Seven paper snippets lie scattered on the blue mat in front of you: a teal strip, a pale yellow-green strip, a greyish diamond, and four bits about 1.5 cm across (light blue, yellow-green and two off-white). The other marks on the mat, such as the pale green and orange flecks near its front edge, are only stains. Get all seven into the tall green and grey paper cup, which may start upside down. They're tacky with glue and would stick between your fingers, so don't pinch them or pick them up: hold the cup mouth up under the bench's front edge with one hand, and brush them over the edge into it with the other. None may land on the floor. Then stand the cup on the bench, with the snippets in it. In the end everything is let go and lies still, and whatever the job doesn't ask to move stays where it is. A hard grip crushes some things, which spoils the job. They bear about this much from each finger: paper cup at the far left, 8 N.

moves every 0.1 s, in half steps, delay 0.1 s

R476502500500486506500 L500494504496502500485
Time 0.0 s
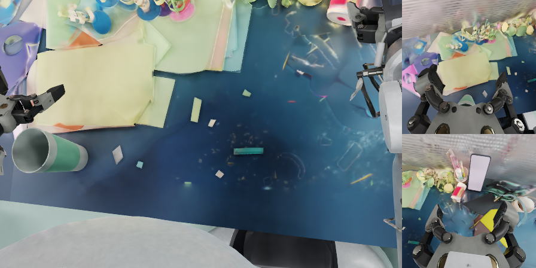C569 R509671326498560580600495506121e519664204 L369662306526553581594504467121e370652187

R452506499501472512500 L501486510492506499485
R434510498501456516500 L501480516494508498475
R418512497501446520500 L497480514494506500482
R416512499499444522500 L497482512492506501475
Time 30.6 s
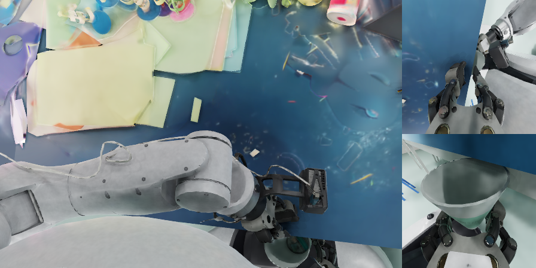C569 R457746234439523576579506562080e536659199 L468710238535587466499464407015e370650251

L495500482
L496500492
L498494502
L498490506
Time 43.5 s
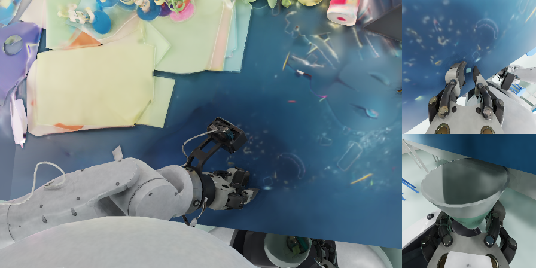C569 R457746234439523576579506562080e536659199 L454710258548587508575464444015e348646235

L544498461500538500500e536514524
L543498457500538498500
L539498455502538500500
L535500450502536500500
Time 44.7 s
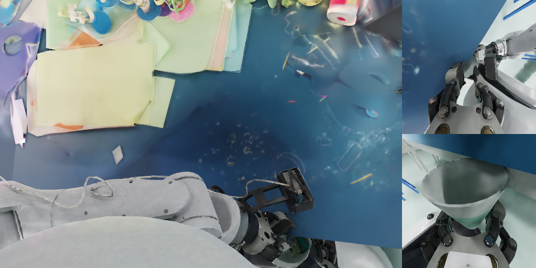C569 R457746234439523576579506562080e536659199 L469709235546587484538464415015e361650244

L438464536500480500500
L413476546500474500500e413468459
L405488548500472500500e409460448
L397498549500470502500
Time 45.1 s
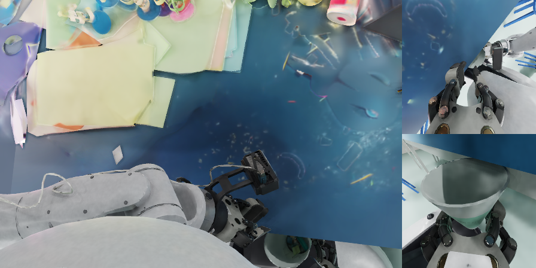C569 R457746234439523576579506562080e536659199 L456704243549587491550464421015e349645240

L397498549500472502500
L397500549500472502500
L397500551500470500500
L395500551500470500500
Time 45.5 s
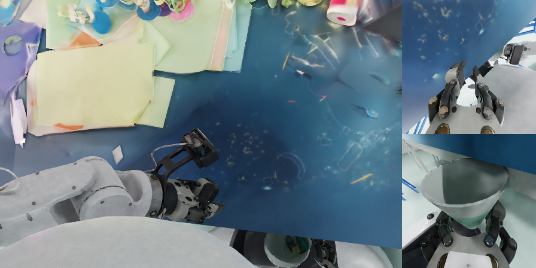C569 R457746234439523576579506562080e536659199 L436703253550587501565464433015e333633231

L393502551500472502500
L395502551500472504500e458430467
L393502551500472504500e466432470
L393500549500472502500
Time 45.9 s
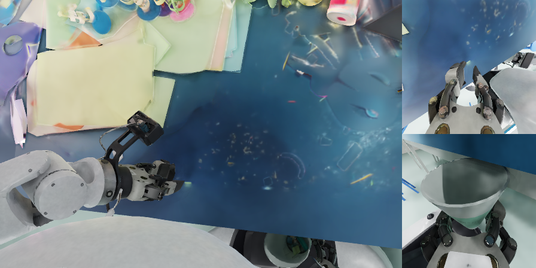C569 R457746234439523576579506562080e536659199 L416703264549587511577463448015e323618225

L391502551500470502500
L393502551500472502500
L393502549500472504500
L393502549500472504500
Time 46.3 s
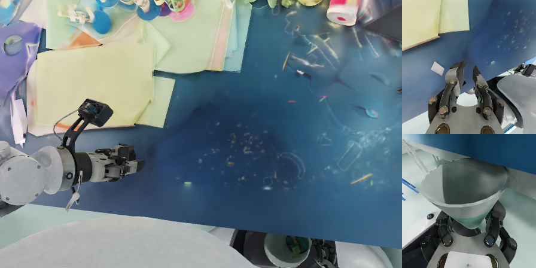C569 R457746234439523576579506562080e536659199 L395703274546587521586463466015e318604223

L397500549500474502500
L430520532500482502500
L463538518500492504500
L492532504
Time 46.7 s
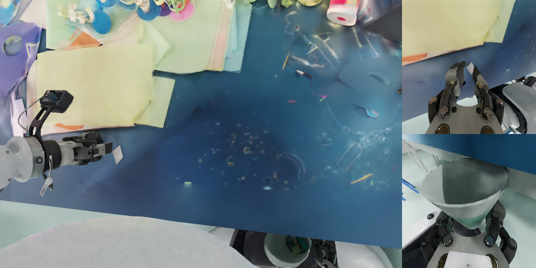C569 R457746234439523576579506562080e536659199 L378706282540587527591464479015e317598223

L500518502
L502508502
hold
L500502502
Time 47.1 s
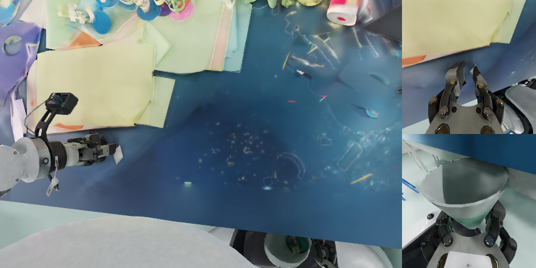C569 R457746234439523576579506562080e536659199 L378710282540587527591464480015e317602222

L500504502
hold
hold
hold
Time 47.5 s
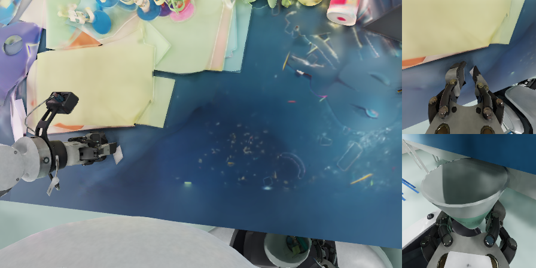C569 R457746234439523576579506562080e536659199 L378710282541587527591464479015e318602222

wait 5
L496500500
L496498500
L518498495
L538498492
L557498486
L559498486
L561498486
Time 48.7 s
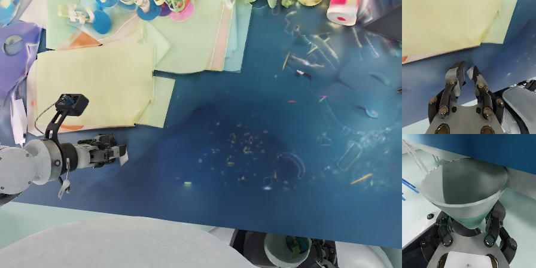C569 R457746234439523576579506562080e536659199 L384710281540588528591465480015e318605222

L500500500
L500500500500500500500
L471508516503494514500
L510498501
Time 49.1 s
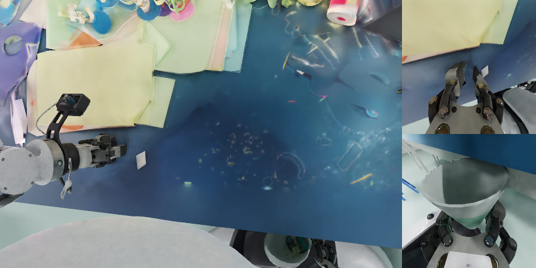C569 R457746234439523576579506562080e536659199 L385710281538588528592467480014e318605222

L490498501
L490498503
L492500502
hold
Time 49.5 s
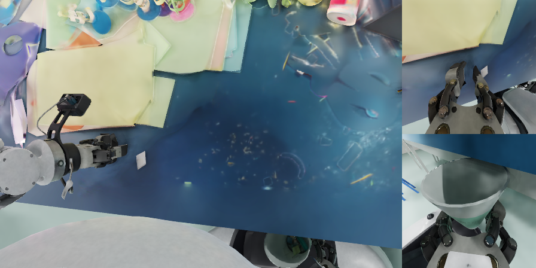C569 R457746234439523576579506562080e536659199 L385710281537588528592467480015e318605222

L498498500500500498500e500496498
L496494500500502494500e498492496
L494494500e498492496
L494498500e498494498
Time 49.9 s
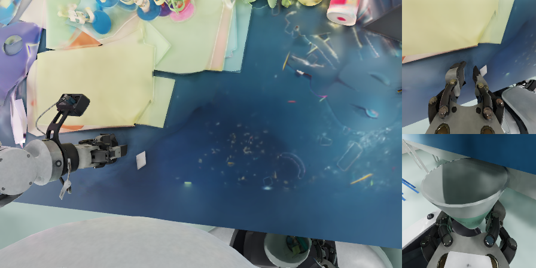C569 R457746234439523576579506562080e536659199 L384709281540587528591465480015e318605222

hold
hold
L500496502
L500496502
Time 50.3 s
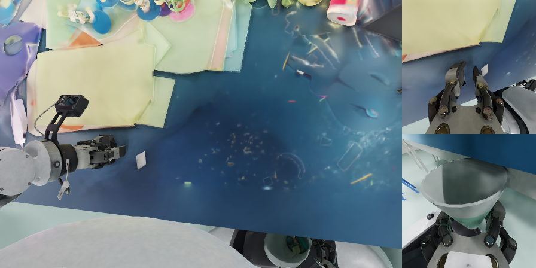C569 R457746234439523576579506562080e536659199 L384710280540588528591465480015e318605222

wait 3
L500502502
L500504502
L500506500
L500506498
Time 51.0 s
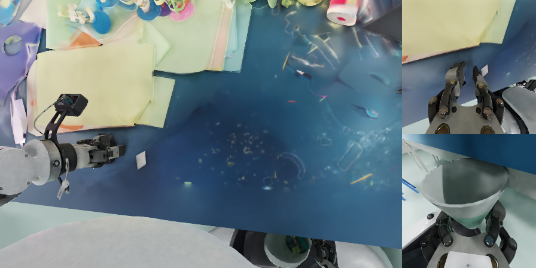C569 R457746234439523576579506562080e536659199 L384710281540587528591465480015e318605222

L520502493
L541500489
L557500484
L559500486
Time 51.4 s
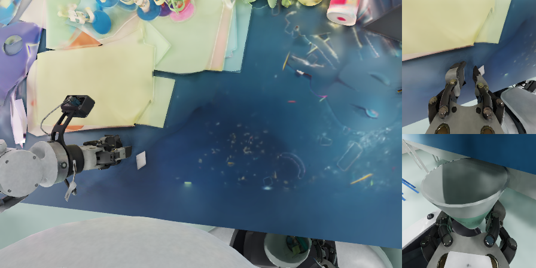C569 R457746234439523576579506562080e536659199 L389710280539588528592465480015e319608221

L559498486
L559500484
L559500484
L559500484
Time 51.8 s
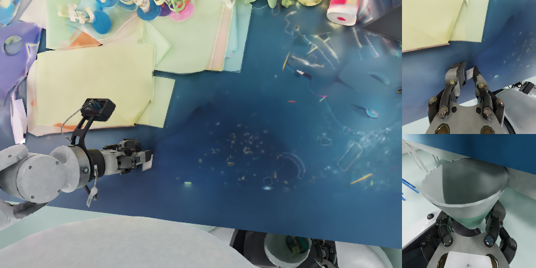C569 R457746234439523576579506562080e536659199 L400710277539588528592465480015e321615221

L559498486
L559498486
L559500486
L559500486
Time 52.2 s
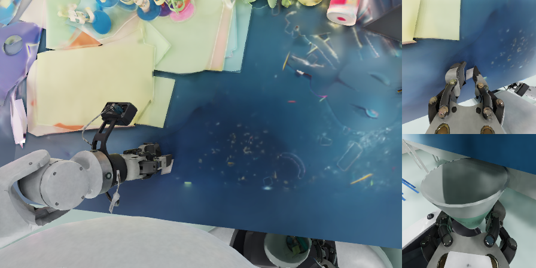C569 R457746234439523576579506562080e536659199 L411710275539588528592465480015e325623221

L559500486
L559500484
L559500484
L559500484
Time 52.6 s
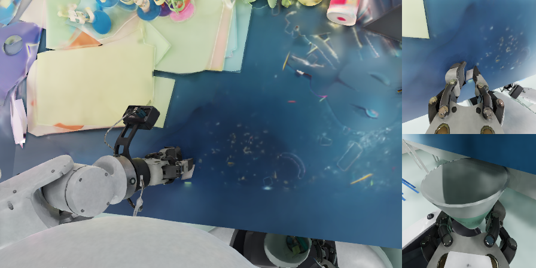C569 R457746234439523576579506562080e536659199 L422710272539587528592465480015e330631222

L559500484498502498500
L559500484498504498500
L557500484500516498500
L559500482500526498500
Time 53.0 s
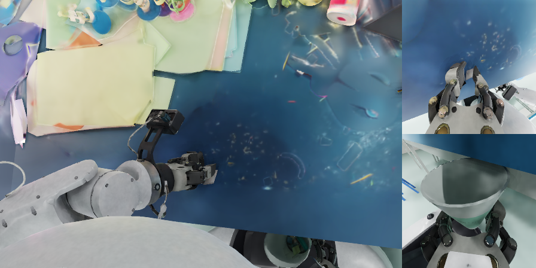C569 R457746234439523576579506562080e536659199 L434710269541587526591464477015e336638225

L555500481500528500500
L557500478500530500500
L555500475500532500500
L552500473502532500500e534520528
